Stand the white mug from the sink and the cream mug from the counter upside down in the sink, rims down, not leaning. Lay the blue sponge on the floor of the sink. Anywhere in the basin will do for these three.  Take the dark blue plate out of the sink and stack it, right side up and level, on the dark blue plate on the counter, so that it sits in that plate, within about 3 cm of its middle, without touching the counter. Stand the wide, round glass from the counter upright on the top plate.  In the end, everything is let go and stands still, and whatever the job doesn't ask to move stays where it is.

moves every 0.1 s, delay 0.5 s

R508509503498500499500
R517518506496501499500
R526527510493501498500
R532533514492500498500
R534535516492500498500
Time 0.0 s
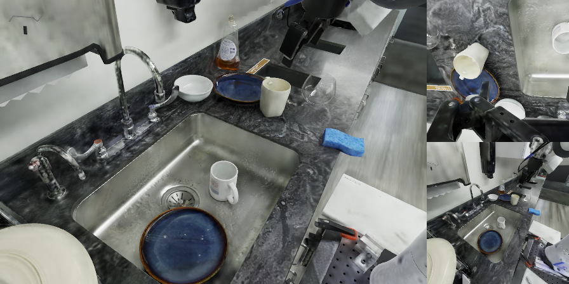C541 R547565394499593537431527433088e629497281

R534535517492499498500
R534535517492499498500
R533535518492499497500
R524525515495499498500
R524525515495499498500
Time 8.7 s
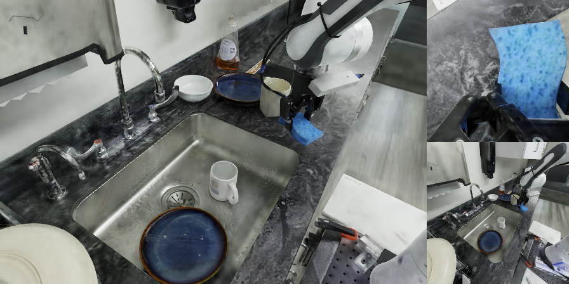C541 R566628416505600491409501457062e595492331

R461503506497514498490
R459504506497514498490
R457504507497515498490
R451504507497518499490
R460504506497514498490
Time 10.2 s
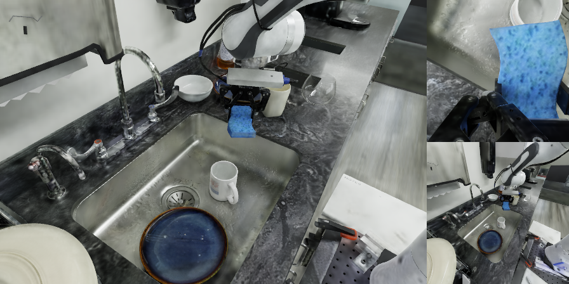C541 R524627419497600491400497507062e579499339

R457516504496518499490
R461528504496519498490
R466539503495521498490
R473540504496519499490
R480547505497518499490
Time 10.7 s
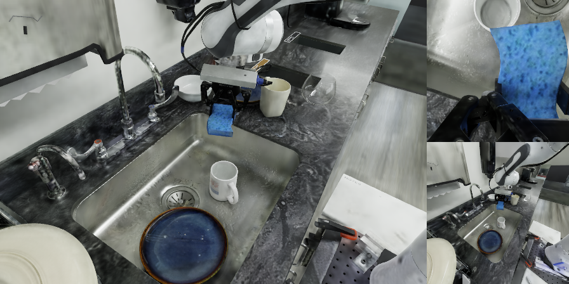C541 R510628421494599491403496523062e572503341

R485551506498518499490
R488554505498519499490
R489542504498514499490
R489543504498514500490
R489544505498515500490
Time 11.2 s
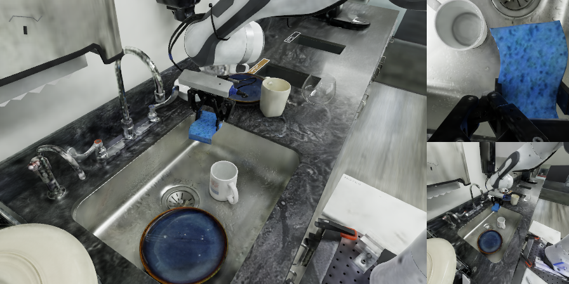C541 R501636421491599488410497544062e565509345

R489549505498517500490
R490541505498513500490
R490540505498512500490
R490536505498511500490
R490534505498511500490
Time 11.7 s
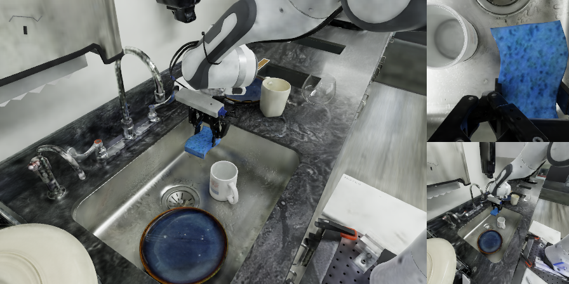C541 R500651421489599488420498560061e560516349

R490529504498509500490
R491526504499507500490
R491523504499505501490
R491521504499504501490
R491520503499503500490
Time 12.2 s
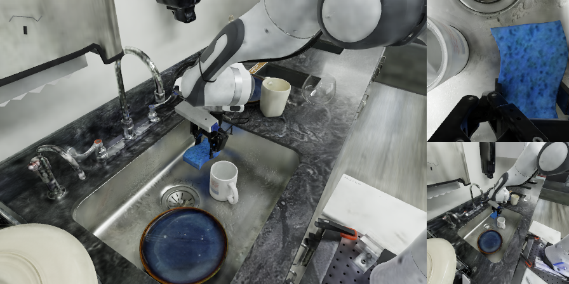C541 R499664421487598488429499570061e556523353

R491520503
R491520503
R491520503
R492517503
R492514503
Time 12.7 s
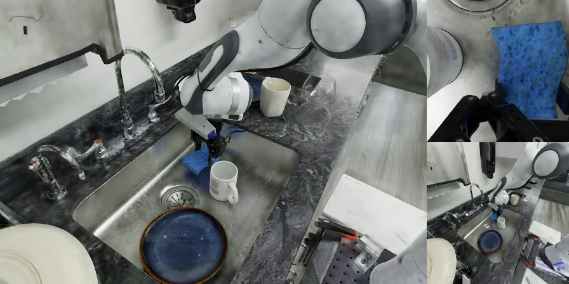C541 R499670421486598488433500574061e554527355

R492511503
R492510503
R492509503
R493509502
R496507501
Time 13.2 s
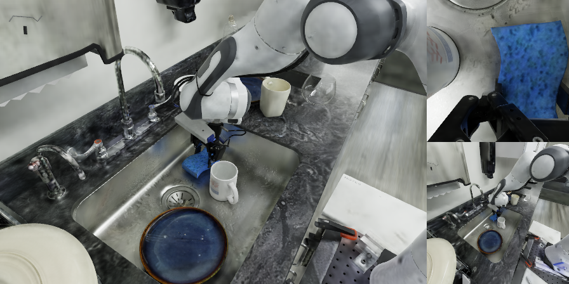C541 R499674421487598488433500574061e553529356

R498504500
hold
hold
hold
hold
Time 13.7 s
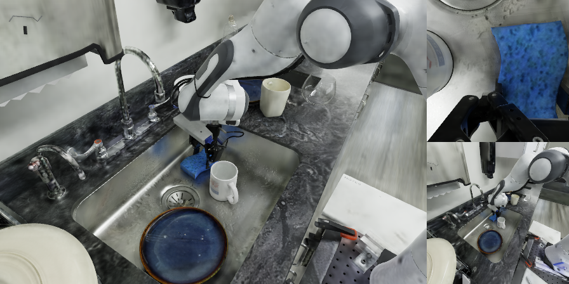C541 R498676422486598488434500575061e552531357

hold
hold
hold
hold
hold
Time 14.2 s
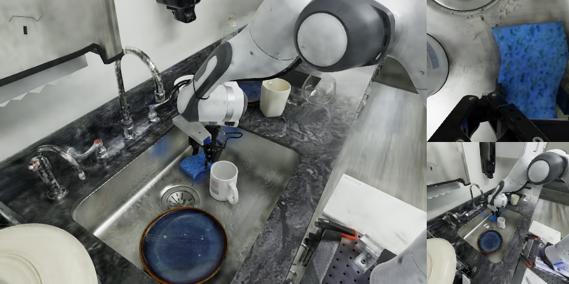C541 R497676422486598488434500575061e552532357

hold
R501499499499500500527
R501499499500500500527
R501499500500500500527
R501499500500500500526
R501499500500500500518
R501499500500500500510
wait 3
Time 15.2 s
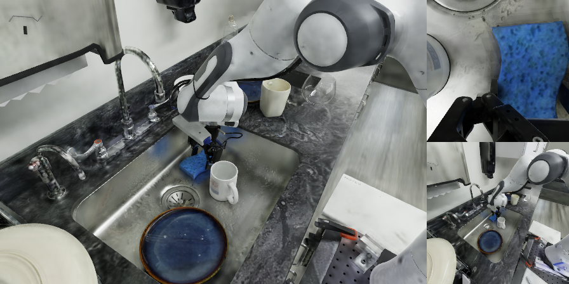C541 R497676422486598488434500575070e552532357

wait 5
R500489500
R500478500
R501467499
R503459497501500499500
R509450492503499496500
R514444487506498494500
R519436482507498492500
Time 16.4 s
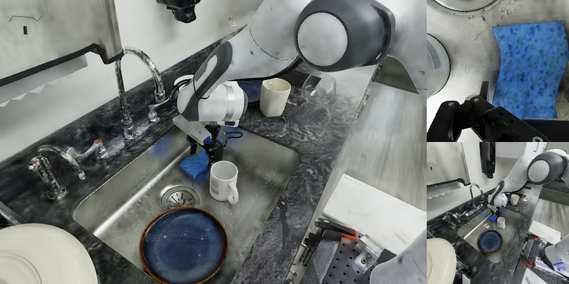C541 R497676422486598488434500575088e552531357

R521430479508497491500
R523426478509497490500
R524425478509497490500
R525425478509498491500
R524426479509498491500
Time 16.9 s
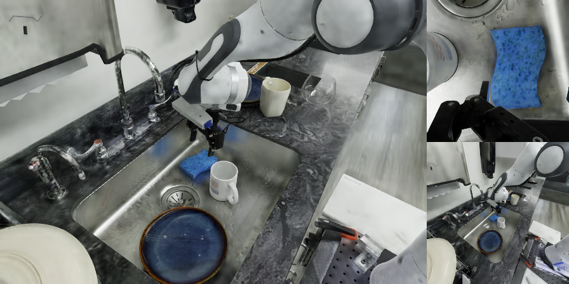C541 R497660423486599490434499575088e556522351

R524427480509498492500
R523428480509497492500
R523431475509497492488
R524433469510497491488
R523453461509497492465
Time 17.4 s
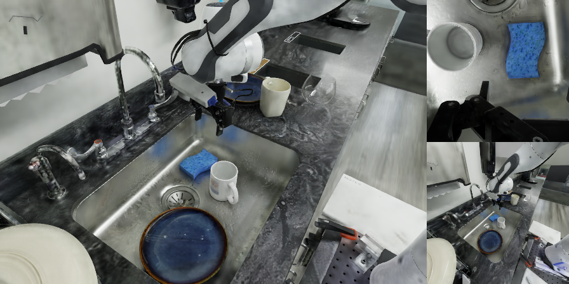C541 R503633418497600500432498573088e565506337

R521471455509497493473
R519486454508497494474
R512509462510497493468
R504525471512497492477
R499536479514497491486
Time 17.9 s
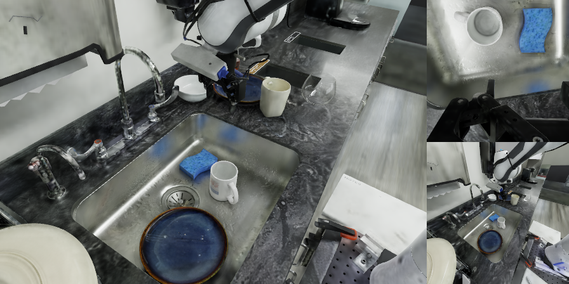C541 R510607410508599509430499571076e581494326

R490543491514496491495
R483548500514496491500
R478551508514496492500
R476553512514496491500
R473553514514496491500
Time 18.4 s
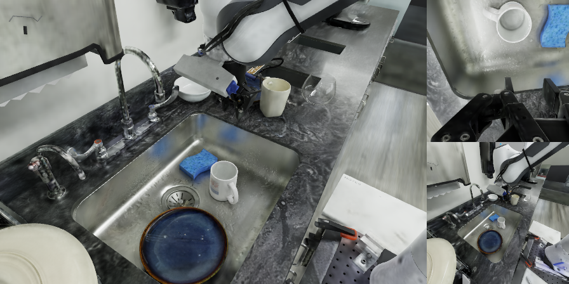C541 R517605396518597517428501570037e591490321

R471549514514495492500
R472537513511495494500
R473532512510495496500
R474527512509496497500
R476524511509496497500
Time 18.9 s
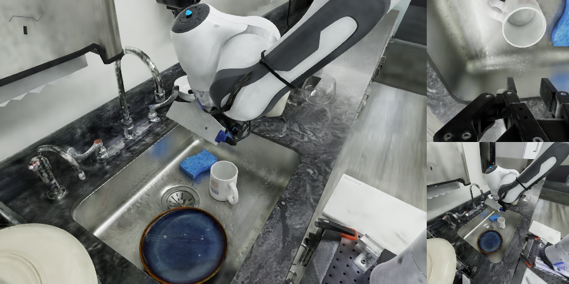C541 R516622393530591529428502569034e580494322

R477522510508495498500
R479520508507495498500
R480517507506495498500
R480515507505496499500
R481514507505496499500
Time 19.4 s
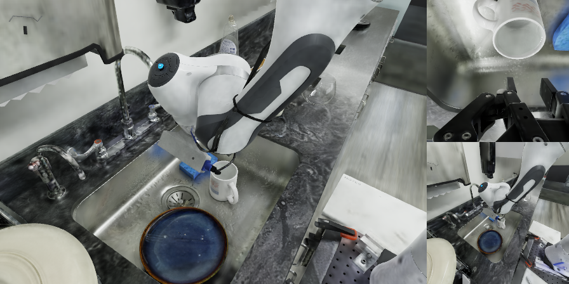C541 R513634395538584538427502569034e565500323

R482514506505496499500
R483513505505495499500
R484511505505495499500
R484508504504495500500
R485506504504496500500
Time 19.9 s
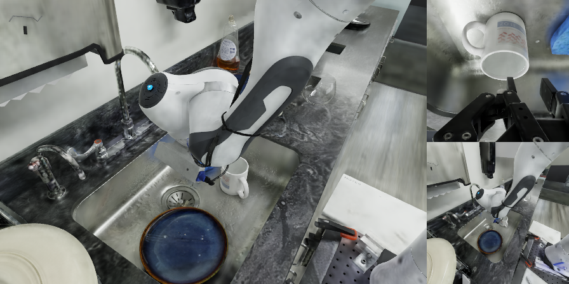C541 R511640396541581542427502568034e559505324

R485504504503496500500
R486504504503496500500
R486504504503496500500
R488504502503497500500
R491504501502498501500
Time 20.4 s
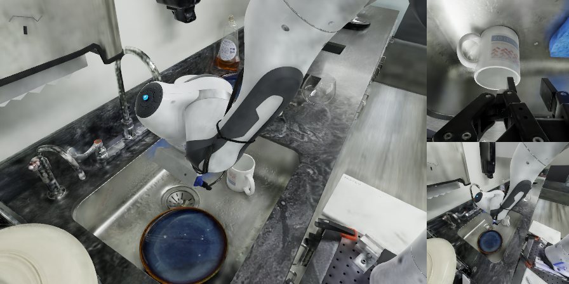C541 R510642396542580543427502568034e556507324

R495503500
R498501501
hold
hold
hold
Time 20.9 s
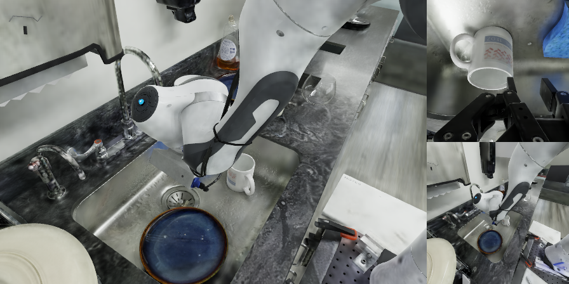C541 R508643397541578546425501566034e554508323

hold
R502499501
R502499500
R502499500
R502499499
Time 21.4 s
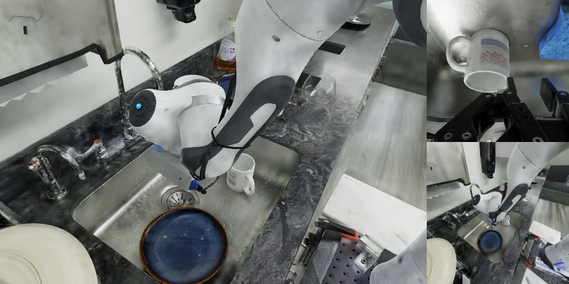C541 R506644397541578548424500565034e553509323

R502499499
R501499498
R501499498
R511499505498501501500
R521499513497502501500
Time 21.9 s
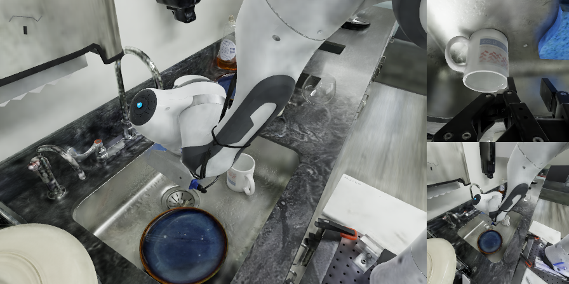C541 R506644398540578547425499566034e554509324

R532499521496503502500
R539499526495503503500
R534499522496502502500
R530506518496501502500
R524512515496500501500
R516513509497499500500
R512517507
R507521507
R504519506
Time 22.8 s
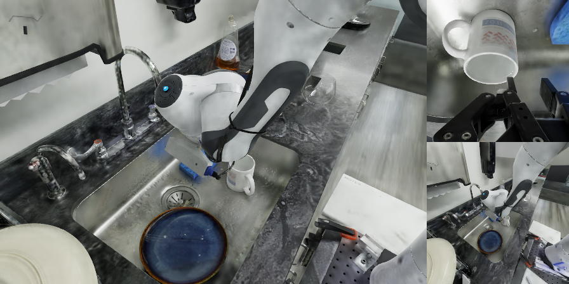C541 R516644406540581543428498570034e557507327

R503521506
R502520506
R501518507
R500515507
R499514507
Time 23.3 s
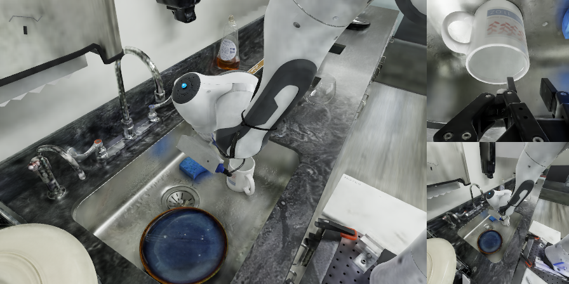C541 R523648409539583540429499571034e558507330

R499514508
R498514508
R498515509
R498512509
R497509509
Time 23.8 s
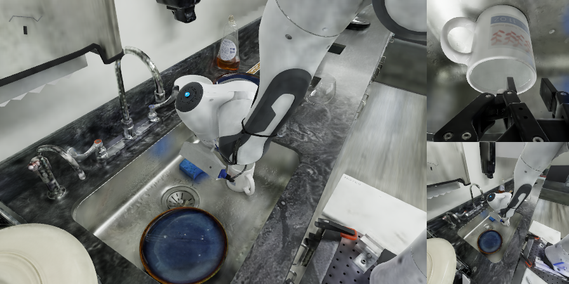C541 R524653409539583540429500570034e556509331

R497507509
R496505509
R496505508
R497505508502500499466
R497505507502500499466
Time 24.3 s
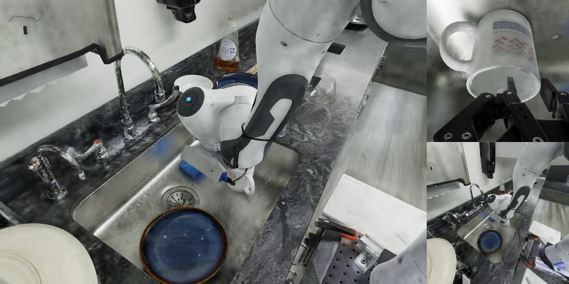C541 R525656409539583539428501570034e554511332

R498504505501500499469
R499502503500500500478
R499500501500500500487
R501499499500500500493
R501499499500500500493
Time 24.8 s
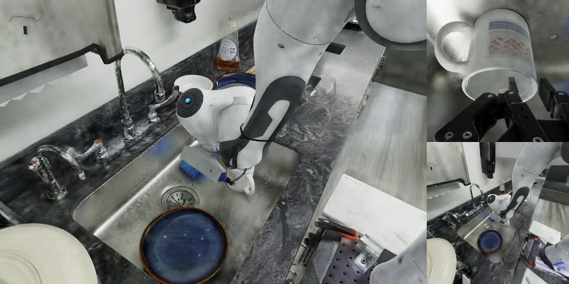C541 R525657410539583540428500570027e553512333

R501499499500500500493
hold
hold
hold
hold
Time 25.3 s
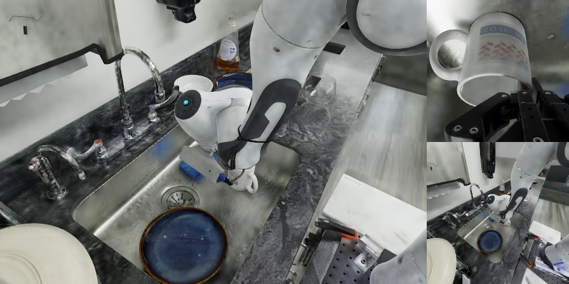C541 R524658411539582541428500570008e553513333

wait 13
R501488498
R501476498499499499493
R505467496497495496493
R509459495494490492493
R515455493491484487493
R518454490489481484493
R519455488487479483493
R519455487486479482493
R519456488485479482493
R519456489485479482493
R519456489485479483493
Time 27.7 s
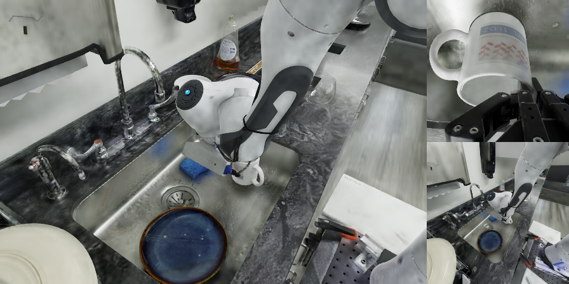C541 R526650411541581541423507563008e557508331

R519457489485479483493
R520456490484479483493
R520456490484479482493
R520456491483479483493
R520456491483479483493
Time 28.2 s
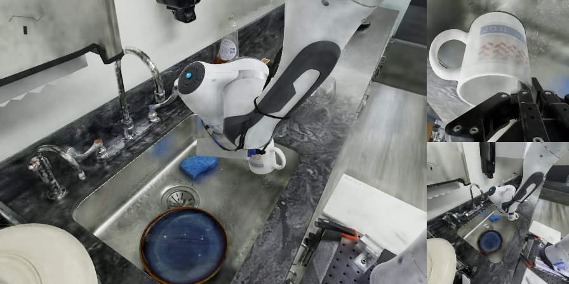C541 R533637408547579540414531540008e567501328

R520456491483479483493
R521456491483480483493
R521456490482480483493
R520456490482480483493
R520456491482480483493
